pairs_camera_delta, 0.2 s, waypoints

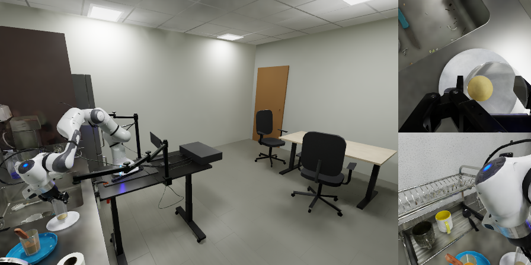R -824 415 1094, -3 75 66, 100 -2 6, 64. Camera 984, 0 -97 -26

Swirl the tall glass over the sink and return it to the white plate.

position x=-2 y=+12 z=-3 rotation rx=+0.0 ry=-0.1 rz=+0.0 grip=-40
